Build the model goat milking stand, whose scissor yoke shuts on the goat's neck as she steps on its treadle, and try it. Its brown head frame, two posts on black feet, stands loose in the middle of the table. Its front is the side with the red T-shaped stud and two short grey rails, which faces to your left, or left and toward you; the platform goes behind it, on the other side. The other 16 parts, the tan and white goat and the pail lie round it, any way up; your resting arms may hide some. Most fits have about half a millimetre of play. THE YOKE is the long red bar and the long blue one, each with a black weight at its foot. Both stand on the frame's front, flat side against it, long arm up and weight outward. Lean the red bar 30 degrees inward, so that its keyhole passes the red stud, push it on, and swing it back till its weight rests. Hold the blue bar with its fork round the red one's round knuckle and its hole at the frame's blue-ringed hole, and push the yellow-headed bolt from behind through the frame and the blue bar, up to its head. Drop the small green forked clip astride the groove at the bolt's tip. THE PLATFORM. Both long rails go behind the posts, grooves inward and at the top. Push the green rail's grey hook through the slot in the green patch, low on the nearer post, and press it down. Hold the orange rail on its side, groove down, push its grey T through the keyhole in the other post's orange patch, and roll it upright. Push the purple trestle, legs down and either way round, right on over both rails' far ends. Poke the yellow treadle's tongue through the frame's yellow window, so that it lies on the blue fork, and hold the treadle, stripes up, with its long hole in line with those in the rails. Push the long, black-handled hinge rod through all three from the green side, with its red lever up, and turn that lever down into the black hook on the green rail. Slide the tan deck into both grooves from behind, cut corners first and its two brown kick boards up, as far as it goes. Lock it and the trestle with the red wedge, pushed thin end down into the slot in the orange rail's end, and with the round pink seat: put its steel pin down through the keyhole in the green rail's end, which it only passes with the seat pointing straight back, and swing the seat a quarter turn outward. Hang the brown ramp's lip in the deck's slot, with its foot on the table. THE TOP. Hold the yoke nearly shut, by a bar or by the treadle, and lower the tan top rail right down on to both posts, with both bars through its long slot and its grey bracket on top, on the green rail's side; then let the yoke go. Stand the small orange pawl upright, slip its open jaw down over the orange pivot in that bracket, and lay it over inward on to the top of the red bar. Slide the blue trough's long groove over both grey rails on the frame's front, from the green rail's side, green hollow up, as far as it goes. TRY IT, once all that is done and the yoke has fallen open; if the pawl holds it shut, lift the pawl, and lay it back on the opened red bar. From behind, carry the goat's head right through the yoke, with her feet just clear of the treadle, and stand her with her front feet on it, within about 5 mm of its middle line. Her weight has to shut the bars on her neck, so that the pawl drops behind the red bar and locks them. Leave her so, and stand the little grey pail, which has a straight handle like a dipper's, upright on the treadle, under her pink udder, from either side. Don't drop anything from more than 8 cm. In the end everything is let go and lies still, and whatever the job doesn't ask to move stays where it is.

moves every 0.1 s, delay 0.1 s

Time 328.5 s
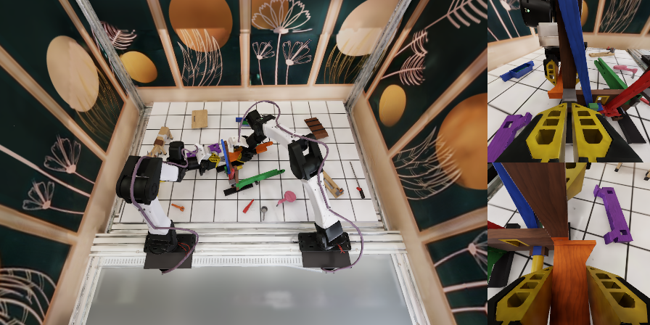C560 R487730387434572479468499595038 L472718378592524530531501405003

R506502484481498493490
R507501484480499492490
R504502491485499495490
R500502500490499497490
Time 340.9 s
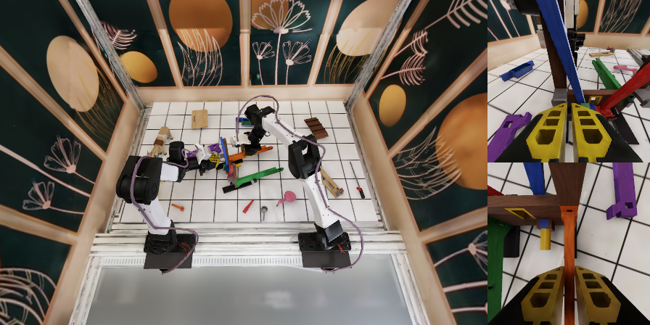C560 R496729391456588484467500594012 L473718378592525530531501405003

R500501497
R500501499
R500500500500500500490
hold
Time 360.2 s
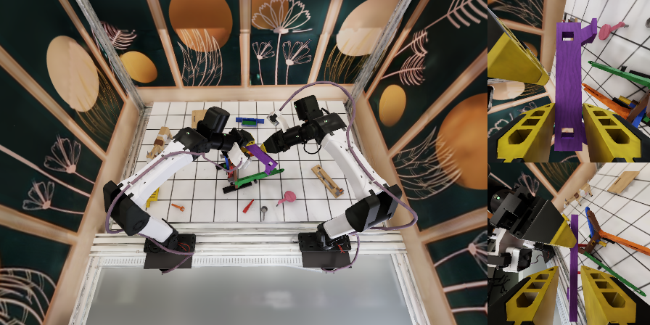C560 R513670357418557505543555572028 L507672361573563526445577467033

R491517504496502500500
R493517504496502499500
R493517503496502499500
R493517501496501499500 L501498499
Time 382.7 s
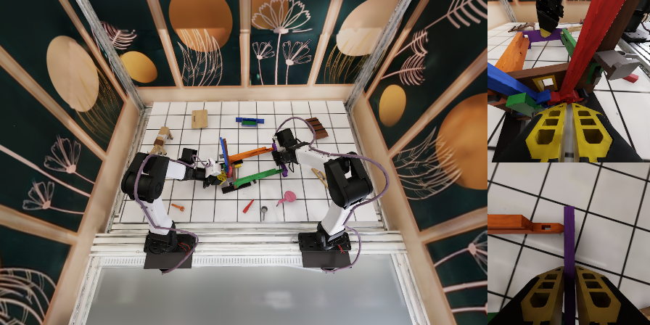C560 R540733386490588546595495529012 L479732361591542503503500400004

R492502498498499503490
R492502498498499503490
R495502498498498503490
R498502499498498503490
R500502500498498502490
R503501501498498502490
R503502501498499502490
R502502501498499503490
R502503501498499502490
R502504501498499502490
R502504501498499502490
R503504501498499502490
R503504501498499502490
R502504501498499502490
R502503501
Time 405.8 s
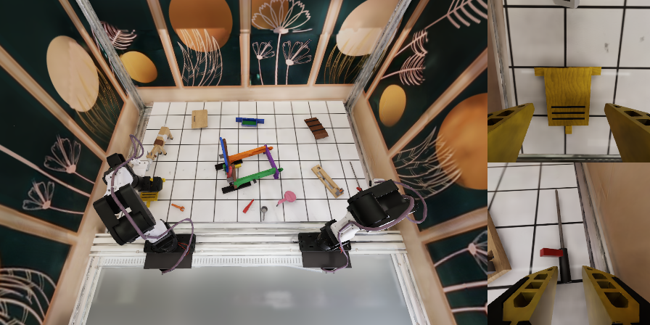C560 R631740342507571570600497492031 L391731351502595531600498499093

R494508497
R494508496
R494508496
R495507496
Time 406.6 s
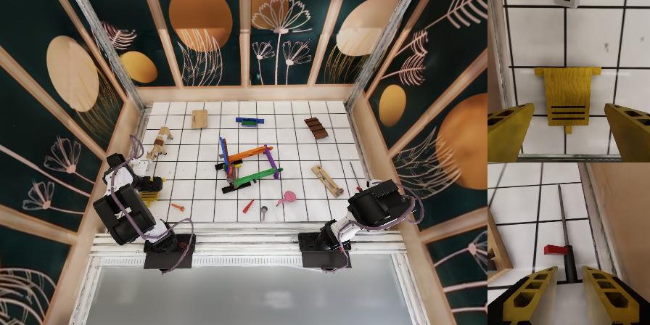C560 R629742341507572569600498492031 L391731351502595531600498499093

R500501499
R500501499
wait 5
R500501499499500500469
R500501499499500500469
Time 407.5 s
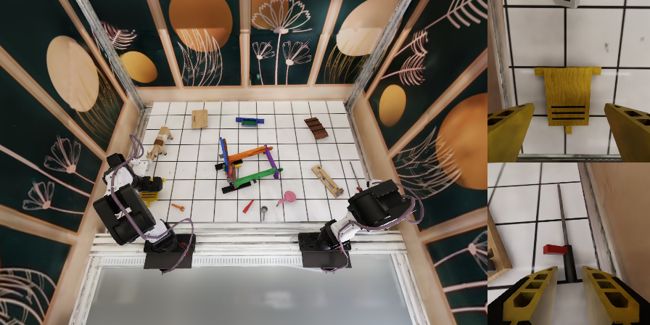C560 R629742341507572569600498492031 L391731351502595531600498499093

R501501499499500500486
R500501499499500500487
R500501499499500500487
hold
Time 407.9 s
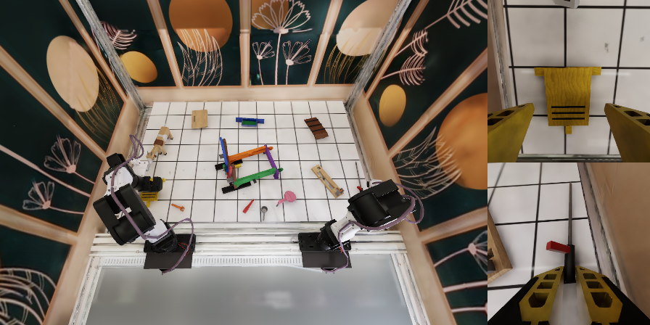C560 R629742341507572569600498491014 L391731351502595531600498499093

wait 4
R497496498499500502490
R494491497498500504490
R494486497498500503490
R493482497
R495477500501499500490
R498474504503499498490
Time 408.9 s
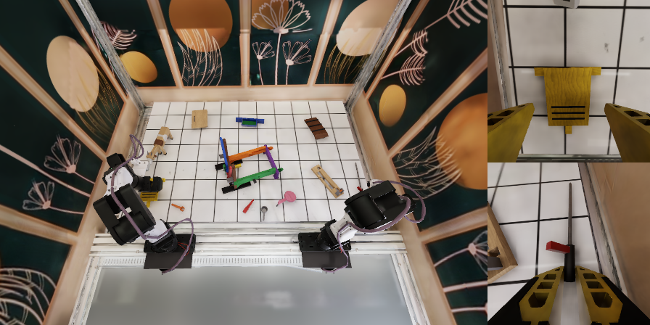C560 R628740340507574566600500490014 L391731351502595531600498499093

R500476506504498497490
R502478508505498497490
R502481509506498498490
R503482509506498498490
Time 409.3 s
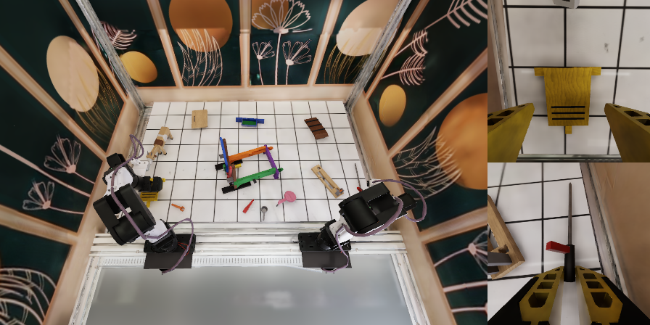C560 R627739339507576564599500490014 L391731351502595531600498499093

R503482509506498498490
R503482509506498498490
R503483509506498498490
R500488508506498499490
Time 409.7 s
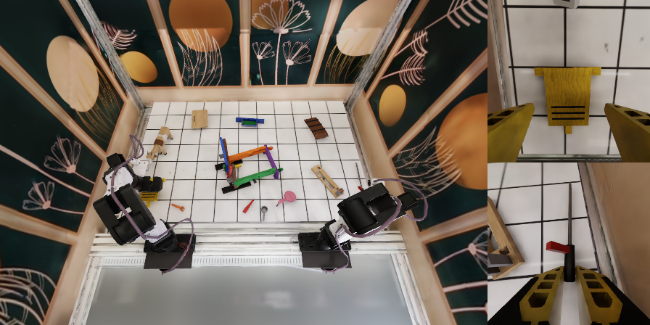C560 R628737339508576565599498490014 L391731351502595531600498499093

R497493506504498501490
R497497503503499501490
R498498502
hold
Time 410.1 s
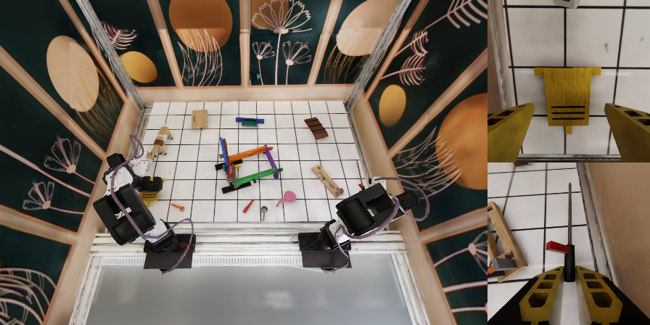C560 R628734341507573568600498492014 L391731351502595531600498499093

hold
hold
hold
hold
L497504506502499501500
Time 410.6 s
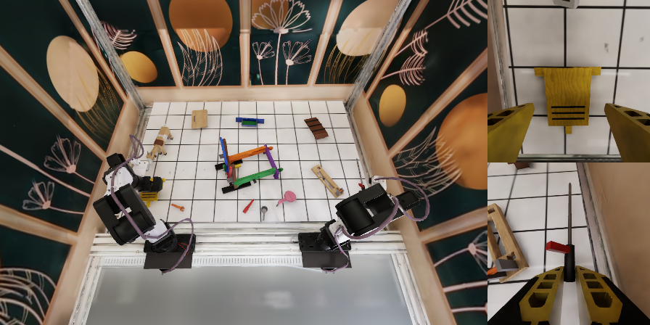C560 R628734341507572569600498492014 L391731351502595531600498499093

L494507511504499502500
L494513512504499502500
L496518511503498501500
L498519509
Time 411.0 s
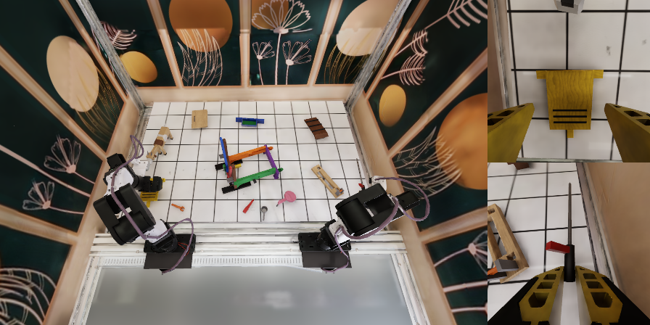C560 R628734341507572569600499491014 L390732352501594533600499500093

L499517507500499499500
L498514507
L498514507
L500513506
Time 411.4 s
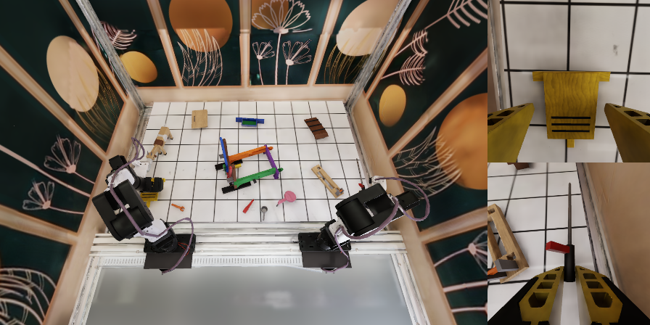C560 R628734341507572569600499491014 L390736353501594533600499501093

L502513504499500499500
L502511503
L502509504
L502508504
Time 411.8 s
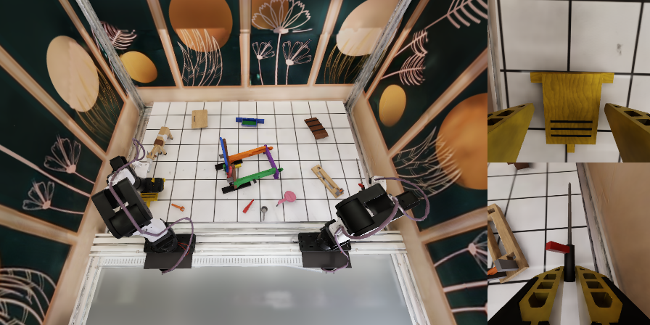C560 R628734341507572569600499491014 L390737353501594533600498501093

L501508503
L501508503
L502508503
L502506503
L501503502
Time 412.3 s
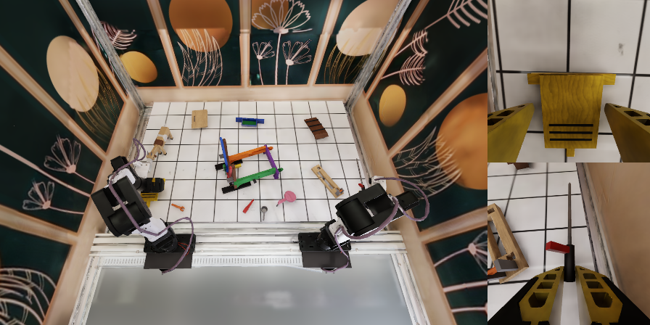C560 R628734341507572569600498491014 L390739353502595532600498501093

hold
hold
hold
hold
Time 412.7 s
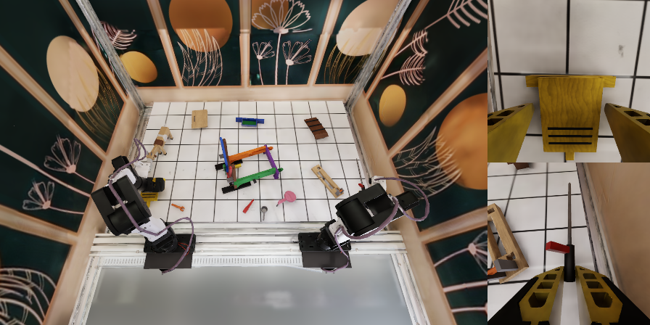C560 R628734341507572569600498491014 L390739354502594533600498501093

hold
L500501499500500500460
L500500499500500500460
L500500499500500500460
L499500499500500500460
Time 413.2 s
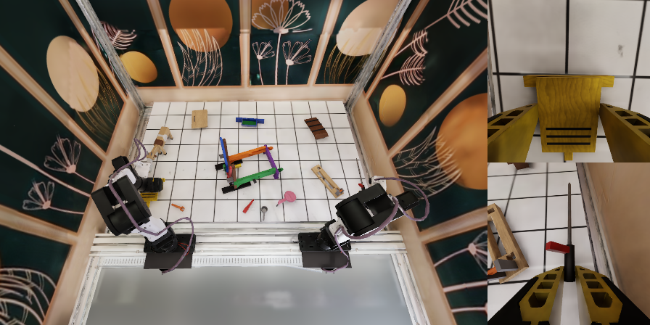C560 R628734341507572569600498491014 L391739354502594533600498501076

L499500499500500500460
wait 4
L503496496498500499490
L506491492496500498490
L503480496498500499490
L499468501500500501490
L497470503
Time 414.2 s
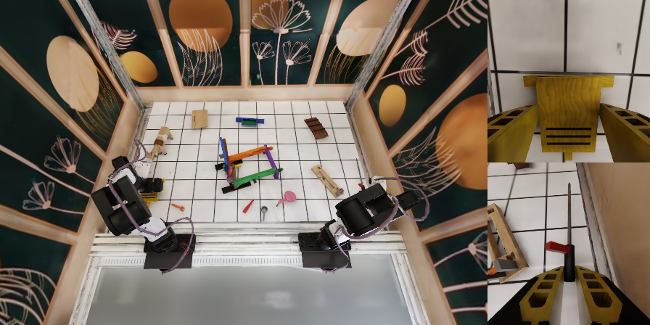C560 R628734341507572569600498491013 L391739353503595532600497501076

L495474505503500503490
L497482503
L498486502
L497486503
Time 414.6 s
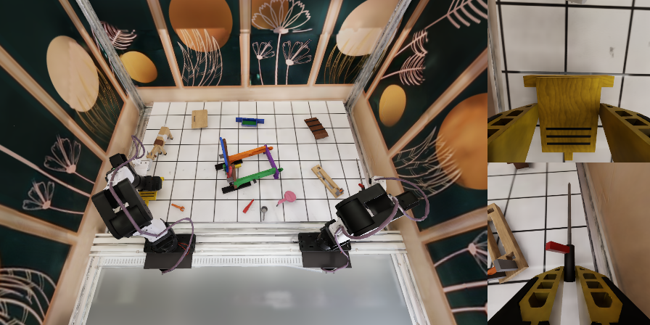C560 R628734341507572569600498491014 L391735353503595532600497501076

L496486504
L496487504
L496490503
L498495501
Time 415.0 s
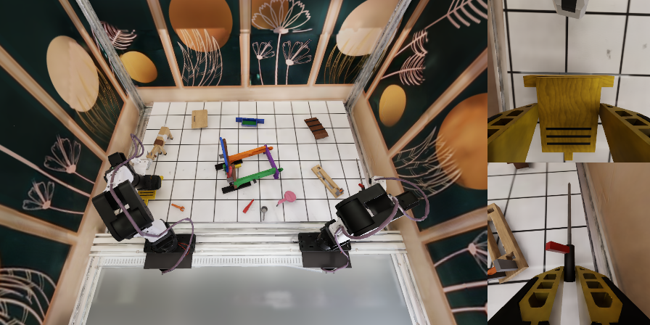C560 R628734341507572569600498491014 L391733354502595532600497501076

hold
hold
hold
hold
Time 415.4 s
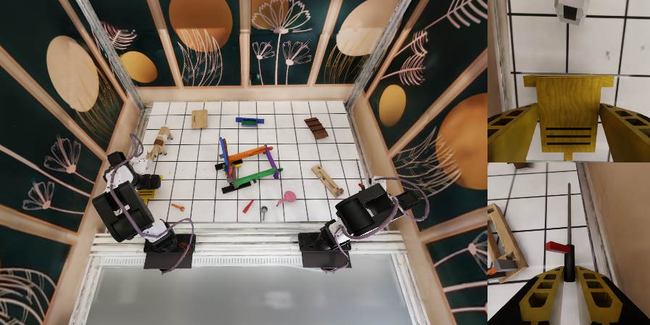C560 R628734341507572569600498491014 L391731354502594533600498501076

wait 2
R488490495498501506490 L505489494496499497490
R475479491496502511490 L510477488492499494490
R463459492497504512490 L512454492493499495490
R457444496498505512490 L515439495494499496490
